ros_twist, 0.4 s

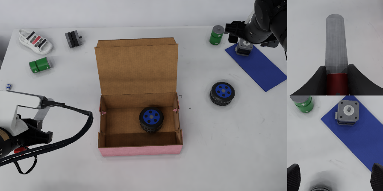R 475 -265 175, 44 -15 -89, -23 -97 5, 67. L 233 268 167, 60 -5 -80, -14 -99 -4, 20. Camera 5 1 706, 49 2 -87, 1 -100 -2

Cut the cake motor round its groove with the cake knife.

right_twist: {linear: {x: 0.085, y: -0.075, z: -0.088}, angular: {x: 0.00, y: 0.00, z: -0.02}}
right_gripper: {position: 0.066}
left_twist: {linear: {x: 0.000, y: 0.000, z: 0.000}, angular: {x: 0.00, y: 0.00, z: 0.00}}
left_gripper: {position: 0.000}
